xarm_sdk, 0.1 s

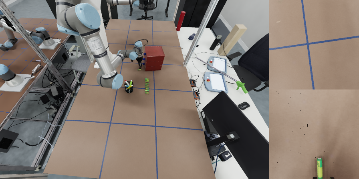R 429 -124 49, 9 2 -100, -23 97 0, 26. L 479 746 289, 12 2 -99, -17 -99 -4, 88. Camera 431 -1133 1009, -4 58 -82, 100 6 0
right.set_servo_cartesian([428.7, -123.6, 48.6, 179.9, 5.1, -166.6])
right.set_gripper_position(254)
left.set_servo_cartesian([479.2, 746.2, 289.4, -177.4, -6.8, -9.9])
left.set_gripper_position(850)

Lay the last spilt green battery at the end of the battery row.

right.set_servo_cartesian([420.7, -129.3, 28.9, 179.9, 4.7, -165.3])
right.set_gripper_position(253)
